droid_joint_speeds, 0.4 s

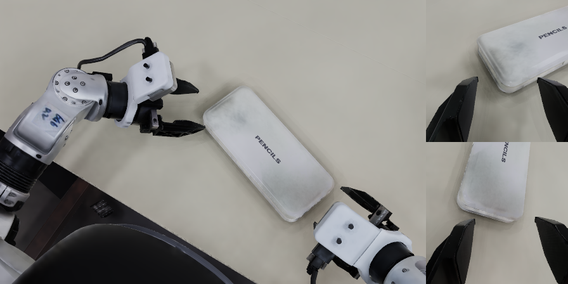R joints -21 -50 19 -28 1 27 47, 276 -71 65, 39 66 -64, 90 -13 42, 52. L joints -15 42 7 -7 -16 31 -54, 307 161 54, 56 -66 -50, -75 -66 2, 52. Camera 72 -17 669, 31 19 -93, 53 -85 0

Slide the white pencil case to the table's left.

[-0.01, 0.13, 0.17, 0.22, -0.13, -0.17, -0.12, 0.37, 0.02, -0.14, -0.12, 0.23, 0.13, -0.28, 0.05, 0.37]
